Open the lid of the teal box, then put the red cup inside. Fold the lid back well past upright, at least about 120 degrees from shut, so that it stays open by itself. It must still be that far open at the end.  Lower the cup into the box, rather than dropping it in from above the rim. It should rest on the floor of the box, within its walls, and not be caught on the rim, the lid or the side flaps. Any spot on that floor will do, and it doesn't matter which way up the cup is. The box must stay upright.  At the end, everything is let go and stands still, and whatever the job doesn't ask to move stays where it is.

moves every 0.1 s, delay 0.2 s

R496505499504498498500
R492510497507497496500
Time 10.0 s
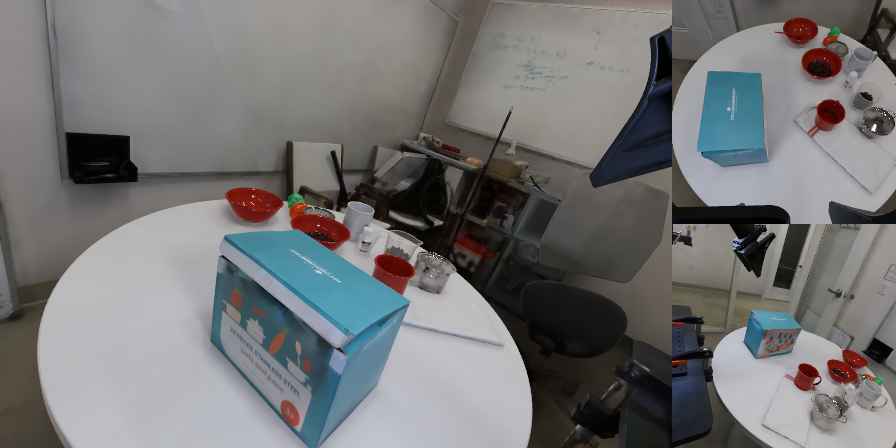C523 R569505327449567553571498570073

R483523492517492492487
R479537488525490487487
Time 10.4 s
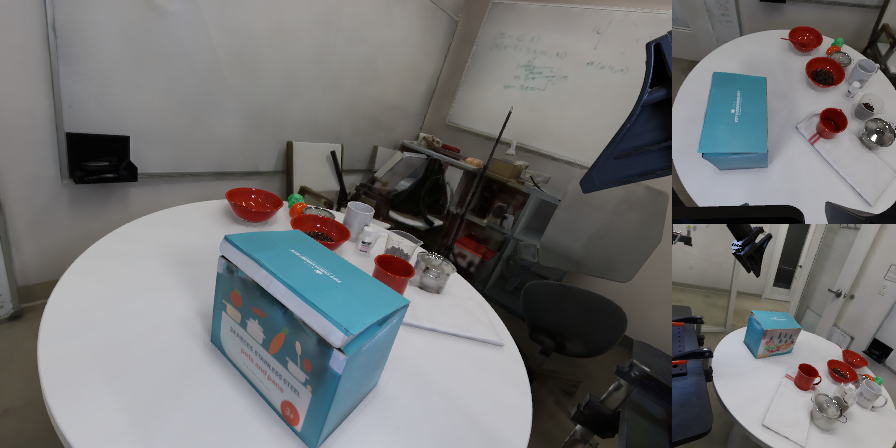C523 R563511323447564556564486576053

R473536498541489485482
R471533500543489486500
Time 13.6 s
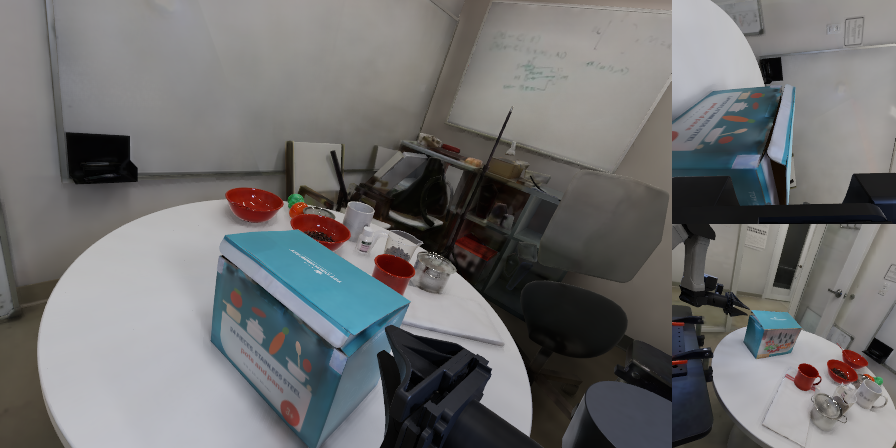C523 R525555312432513573497401515028

hold
R497500503501497500495
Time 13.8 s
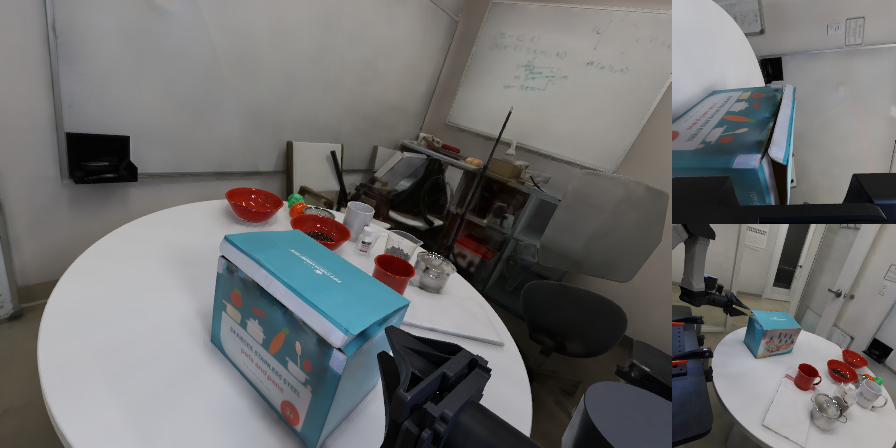C523 R525556312432513573497401515028

R494501506502495498495
R491501510502492497494
R488501511502489497500
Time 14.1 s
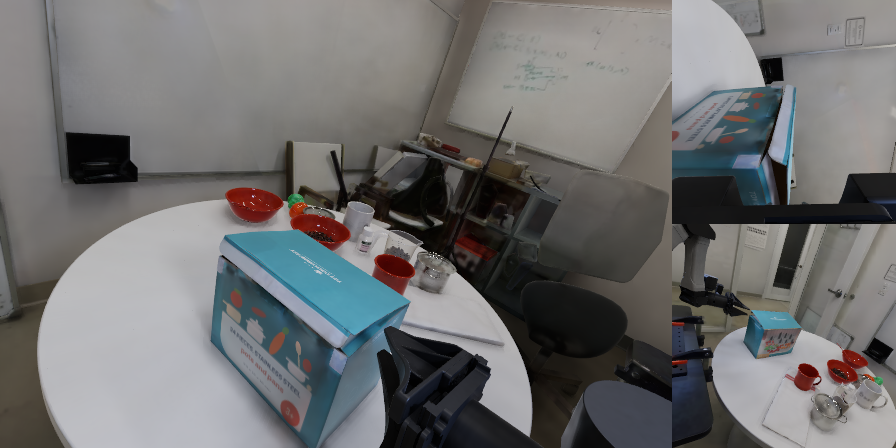C523 R525556312432514572496401515020

R485503510501486498500
R483503509500484499500
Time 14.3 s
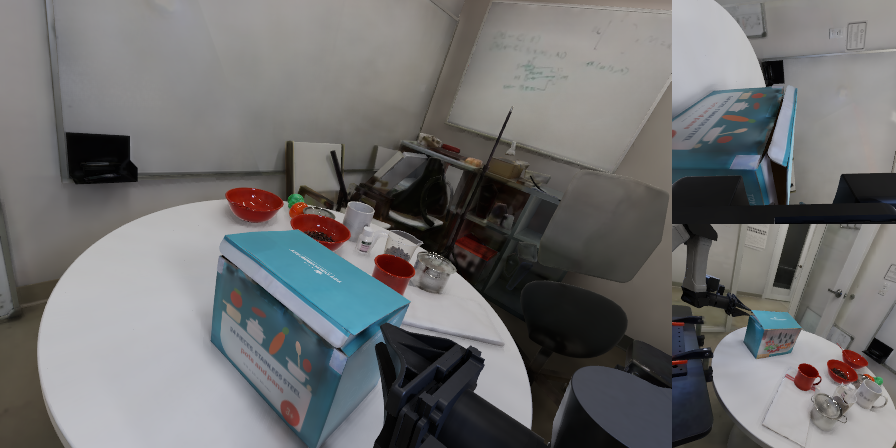C523 R524556315430514570494401514021

R482504507498481500500
R481504506497479501500
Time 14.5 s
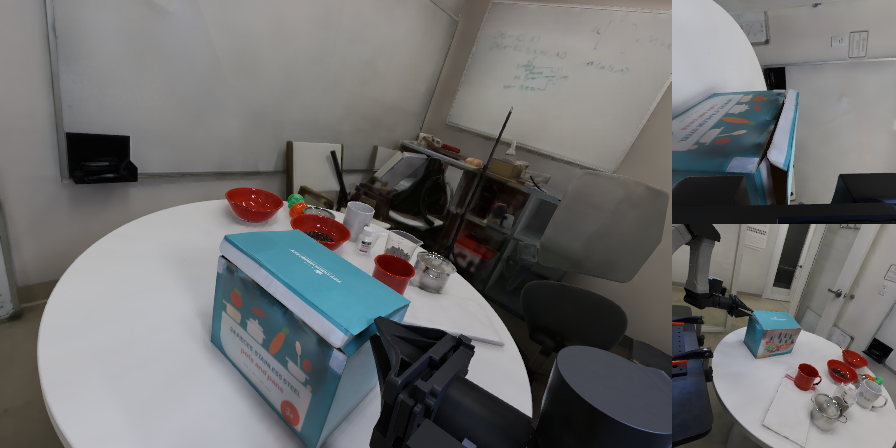C523 R523556318426516565492401515020

R482499502497481503495
R483493499497484505495
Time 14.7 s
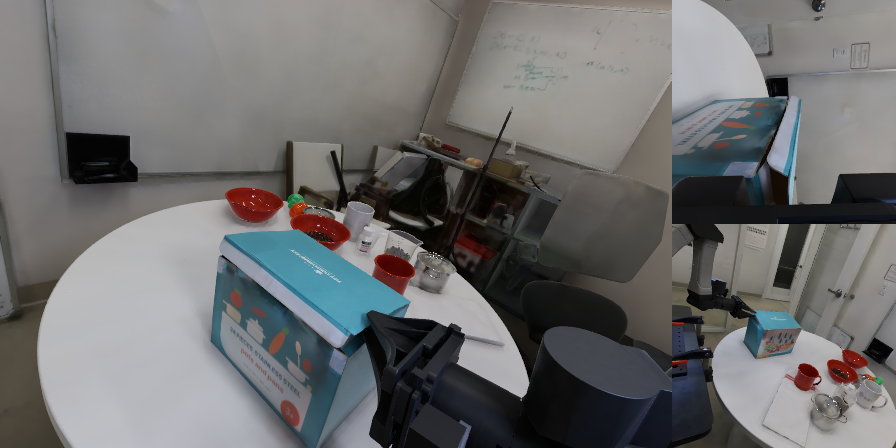C523 R521557320421517559491402516020

R486485495492490512492
R490477495486496518500
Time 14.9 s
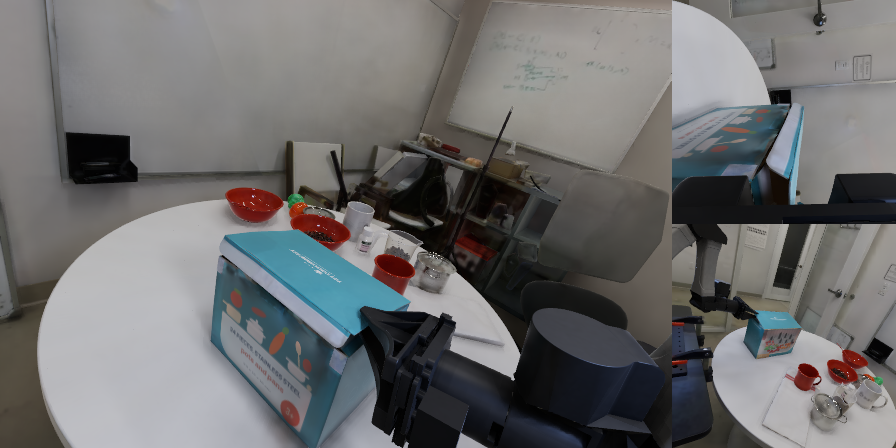C523 R520558322417517553491402517012

R496471500481502524500
R500466505478506527500
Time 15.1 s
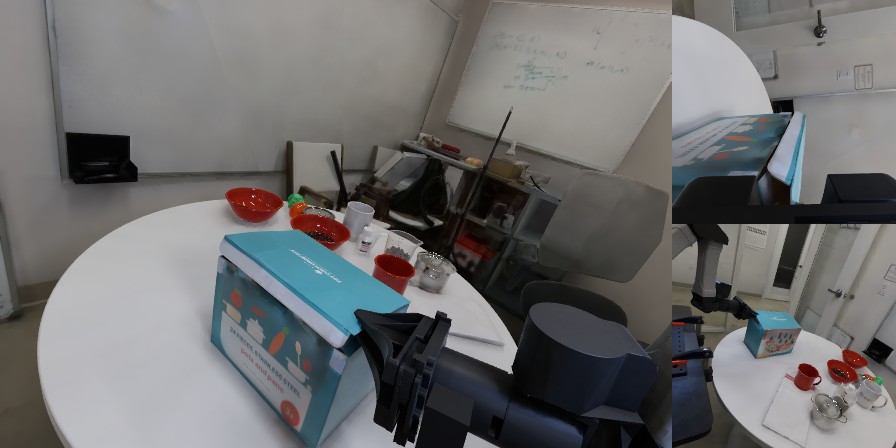C523 R518558321415517549493403523009

R503465508476509529500
R506466510475511530500
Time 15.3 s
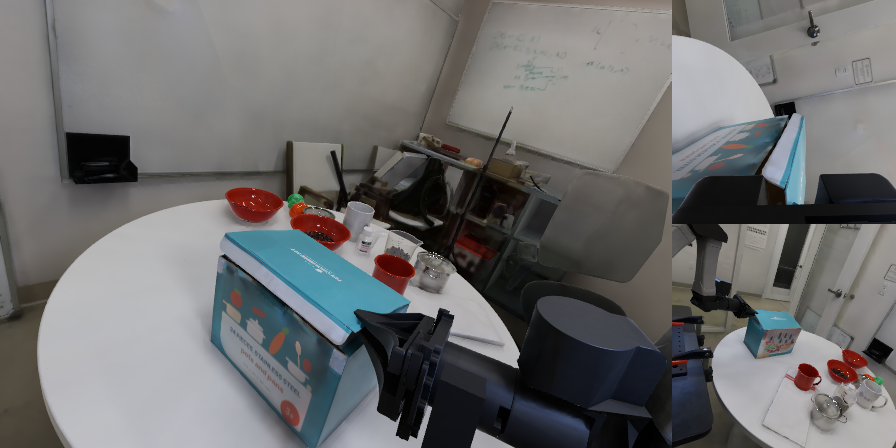C523 R519555321414515550503406533009

R508467512475512529500
R509469513474513528500
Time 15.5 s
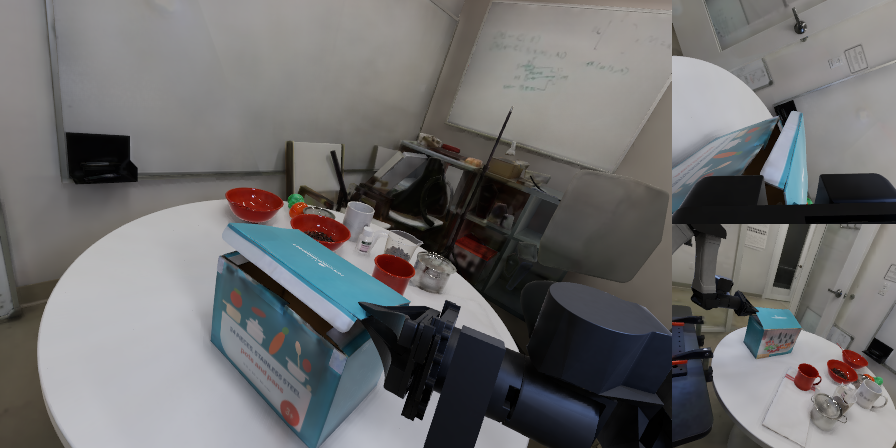C523 R519552322415511552515411543009

R511470515474514527500
R512474515473514526500
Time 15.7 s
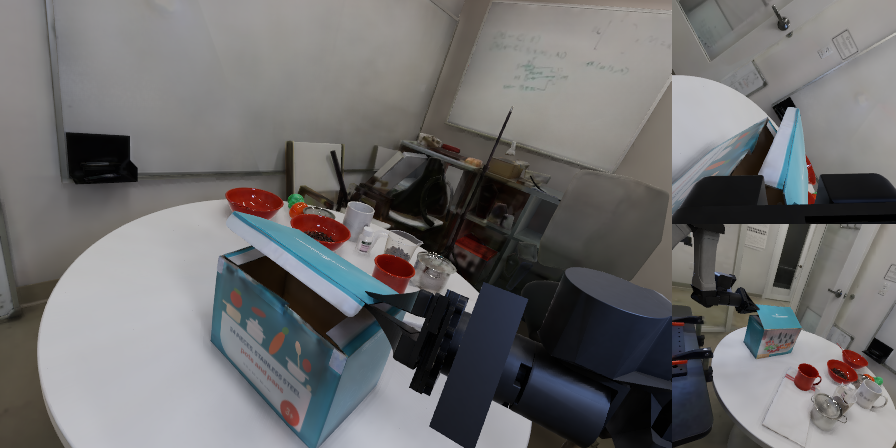C523 R520549323417507555528420553009

R513477515472513525500
R514480515471511524500
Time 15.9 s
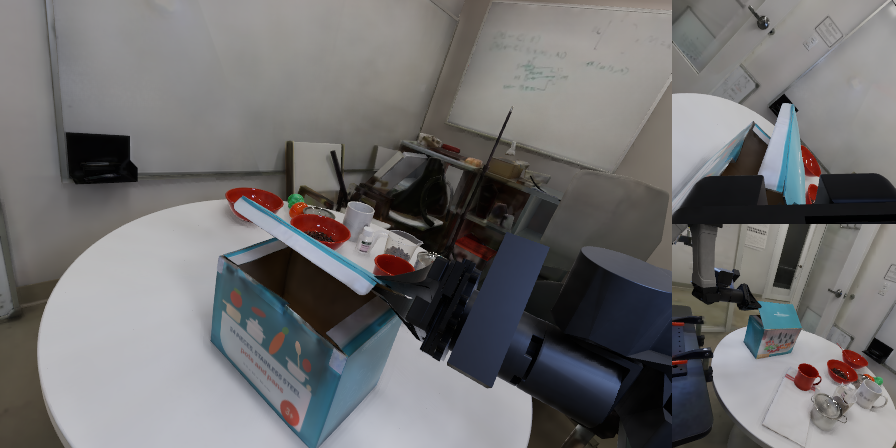C523 R522545325420504560541431560009

R515480516471508523500
R516480517471506523500
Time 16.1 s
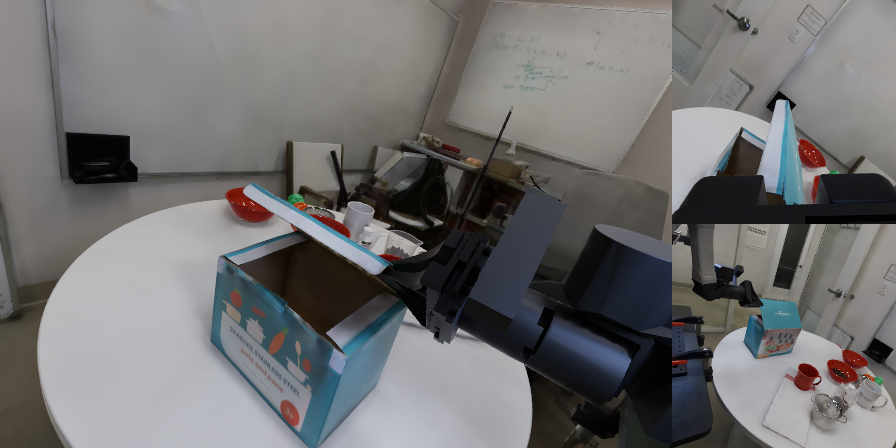C523 R523542327423504563551444566009

R516482518471503524500
R515485516470500524500
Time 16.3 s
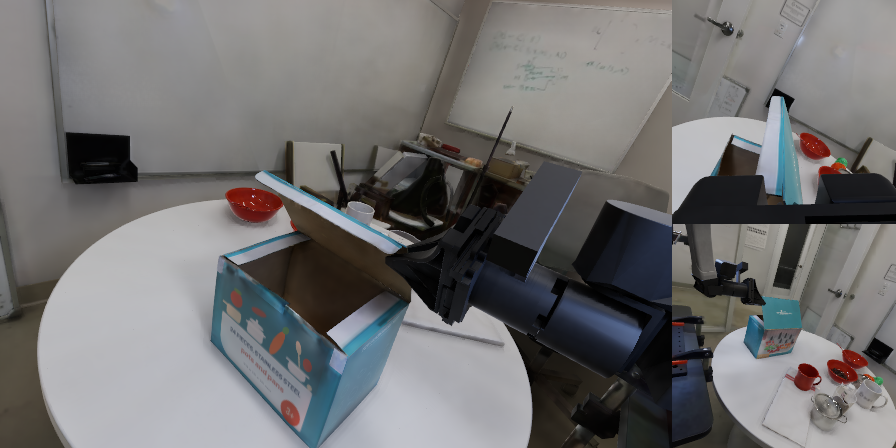C523 R527538331426504567560460569009

R514489515470498524500
R513491514470497524500
